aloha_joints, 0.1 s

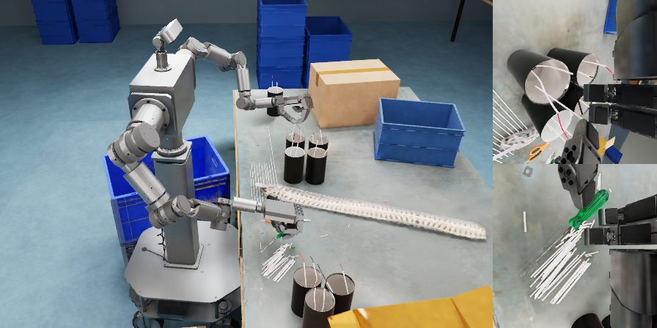R joints 126 -82 0 44 -60 -52 -63, 511 -253 54, -5 -16 -99, -78 63 -6, 15, tips -110 -55 139, -114 -81 133, -78 -86 134, -52 -80 42, -34 -101 42. L joints -137 -51 -152 -79 -101 -85 7, 549 320 254, 20 -55 -81, 94 35 0, 9, tips -109 66 133, -99 76 130, -73 88 129, -47 83 40, -29 104 40. Camera 503 -1621 1325, -9 82 -56, 99 11 0
[-2.392, -0.884, -2.646, -1.379, -1.765, -1.488, 0.117, 0.05, -0.109, 0.066, 0.133, -0.099, 0.076, 0.130, -0.073, 0.088, 0.129, -0.047, 0.083, 0.040, -0.029, 0.104, 0.040, 2.206, -1.439, 0.007, 0.766, -1.054, -0.913, -1.099, 0.10, -0.110, -0.055, 0.139, -0.114, -0.081, 0.133, -0.078, -0.086, 0.134, -0.052, -0.080, 0.042, -0.034, -0.101, 0.042]

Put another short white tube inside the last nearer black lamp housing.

[-2.324, -0.984, -2.611, -1.195, -1.778, -1.548, 0.047, 0.05, -0.109, 0.066, 0.133, -0.099, 0.077, 0.130, -0.072, 0.088, 0.129, -0.047, 0.083, 0.040, -0.029, 0.104, 0.039, 2.158, -1.399, -0.027, 0.919, -1.131, -0.902, -1.131, 0.07, -0.111, -0.055, 0.139, -0.114, -0.082, 0.132, -0.078, -0.086, 0.134, -0.052, -0.080, 0.042, -0.035, -0.101, 0.042]
